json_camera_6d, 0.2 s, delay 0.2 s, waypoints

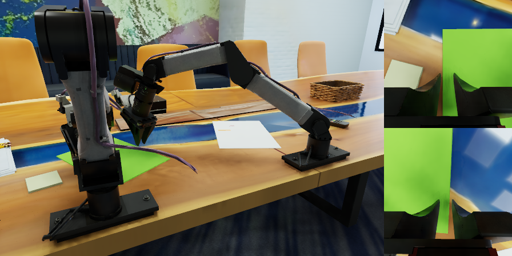R -175 41 875, -36 79 49, 59 -21 78, 25. L -329 83 756, -65 33 69, 63 -28 73, 26. Camera 363, 0 -94 -33
{"right": {"position": [-0.175, 0.041, 0.875], "rotation": [-0.717, -0.574, 0.397, 0.595, -0.205, 0.777], "gripper": 0.025}, "left": {"position": [-0.329, 0.083, 0.756], "rotation": [-0.428, -0.904, 0.024, 0.627, -0.278, 0.728], "gripper": 0.026}}

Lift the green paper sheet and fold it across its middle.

{"right": {"position": [-0.170, 0.052, 0.879], "rotation": [-0.729, -0.552, 0.405, 0.594, -0.215, 0.775], "gripper": 0.025}, "left": {"position": [-0.324, 0.104, 0.750], "rotation": [-0.440, -0.896, 0.064, 0.629, -0.257, 0.734], "gripper": 0.025}}
